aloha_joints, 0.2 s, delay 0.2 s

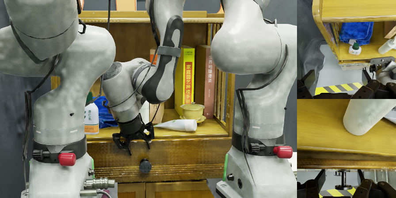R joints 20 30 18 -135 -88 144 112, 417 25 -35, 44 -26 -86, -1 -96 29, 64. L joints 4 -64 5 -161 1 126 9, 351 274 391, 49 0 -87, -5 -100 -2, 88. Camera -813 103 416, 97 -9 -22, -9 -100 0
[0.069, -1.116, 0.086, -2.818, 0.025, 2.205, 0.150, 1.00, 0.346, 0.521, 0.311, -2.352, -1.528, 2.508, 1.959, 0.72]

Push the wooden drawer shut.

[0.069, -1.116, 0.086, -2.818, 0.025, 2.205, 0.150, 1.00, 0.344, 0.538, 0.296, -2.325, -1.539, 2.498, 1.931, 0.72]
